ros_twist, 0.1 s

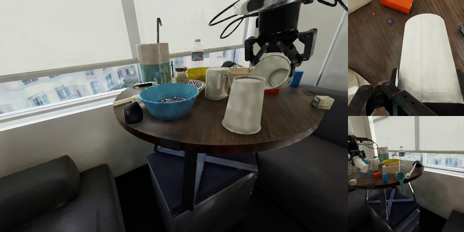R 374 36 95, -3 -31 -95, -100 -8 5, 80. Camera 193 490 196, 75 -47 -47, -56 -82 -7

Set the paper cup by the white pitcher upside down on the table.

twist: {linear: {x: -0.004, y: 0.017, z: -0.061}, angular: {x: -0.41, y: -0.11, z: -0.05}}
gripper: {position: 0.040}
